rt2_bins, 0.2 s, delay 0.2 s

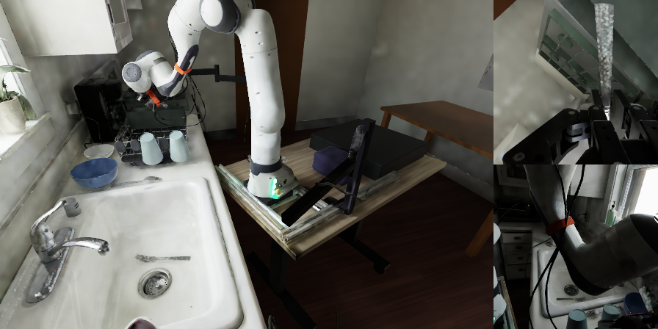R 232 -631 263, -35 -82 -45, 78 2 -63, 18. Camera 541 676 605, -48 -71 -51, -83 56 0

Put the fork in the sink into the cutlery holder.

0 120 112 127 120 124 122 255
